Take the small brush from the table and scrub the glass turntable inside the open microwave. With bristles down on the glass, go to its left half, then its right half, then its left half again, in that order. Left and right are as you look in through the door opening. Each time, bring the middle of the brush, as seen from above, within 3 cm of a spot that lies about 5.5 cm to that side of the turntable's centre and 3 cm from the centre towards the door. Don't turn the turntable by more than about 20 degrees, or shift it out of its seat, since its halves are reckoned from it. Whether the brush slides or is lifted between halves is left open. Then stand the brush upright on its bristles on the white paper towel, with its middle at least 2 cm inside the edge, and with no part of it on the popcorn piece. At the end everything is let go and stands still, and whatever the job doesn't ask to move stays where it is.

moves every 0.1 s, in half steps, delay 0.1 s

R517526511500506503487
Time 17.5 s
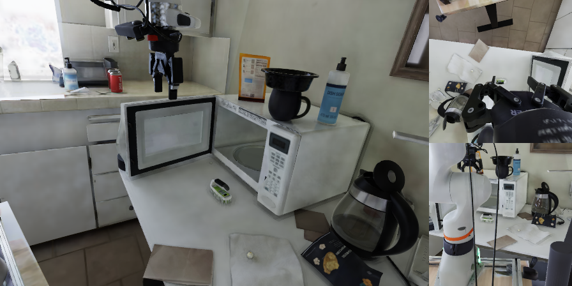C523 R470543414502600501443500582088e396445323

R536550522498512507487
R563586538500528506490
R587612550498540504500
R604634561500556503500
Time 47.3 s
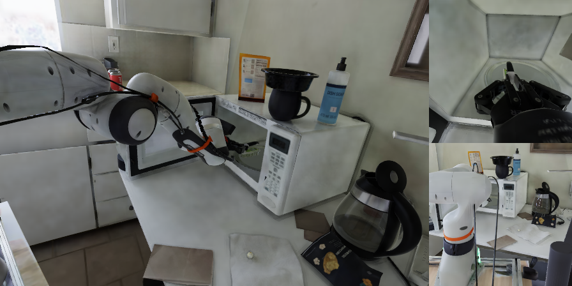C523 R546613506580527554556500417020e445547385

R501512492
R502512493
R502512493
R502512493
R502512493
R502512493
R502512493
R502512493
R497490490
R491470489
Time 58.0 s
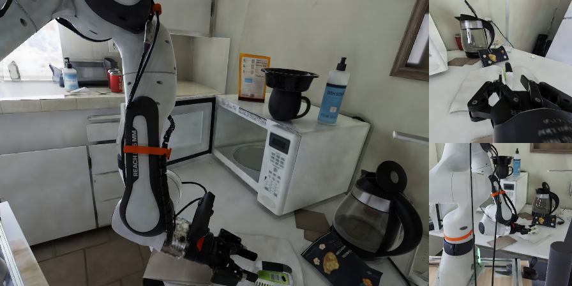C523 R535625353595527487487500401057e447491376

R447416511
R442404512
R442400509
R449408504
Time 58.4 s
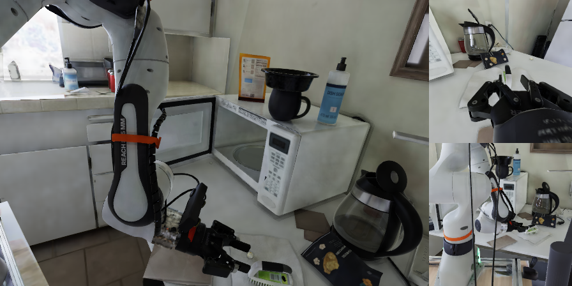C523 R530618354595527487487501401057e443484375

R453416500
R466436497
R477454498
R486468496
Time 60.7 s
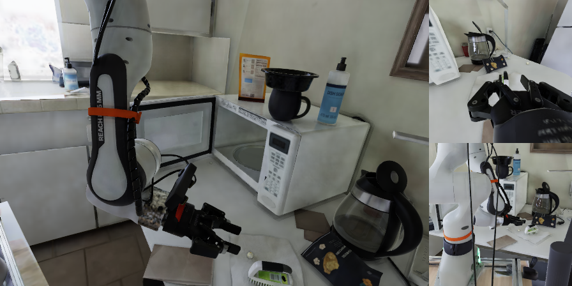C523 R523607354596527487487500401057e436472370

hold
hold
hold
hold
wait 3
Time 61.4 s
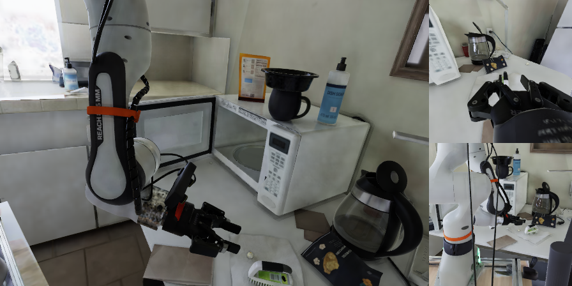C523 R523606354596527487487500401057e435472369

hold
hold
hold
hold
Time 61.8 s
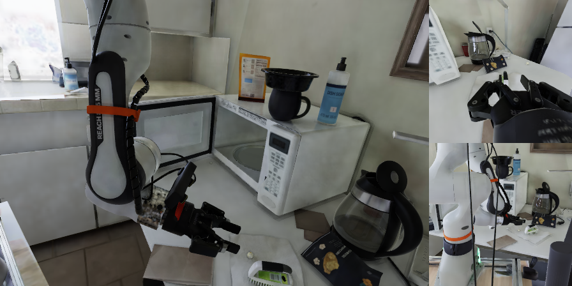C523 R523606354595527487487500401057e435472369

hold
hold
hold
hold
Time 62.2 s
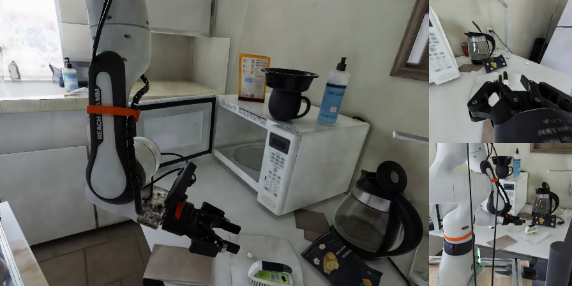C523 R523606354595527487487500401057e435472369

hold
hold
hold
hold
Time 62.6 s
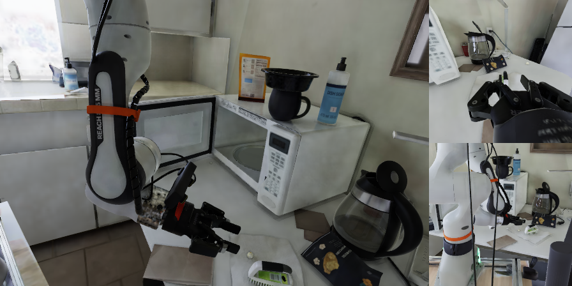C523 R523606354595527487487500401057e435472369

hold
hold
hold
hold
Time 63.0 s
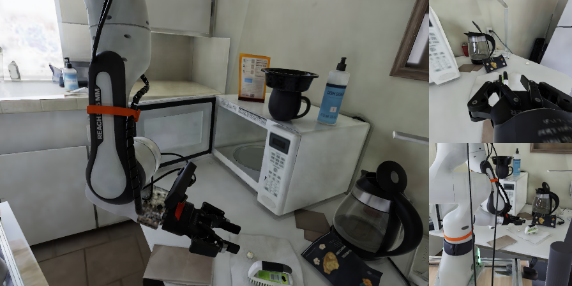C523 R523606354595527487487500401057e435472369

done
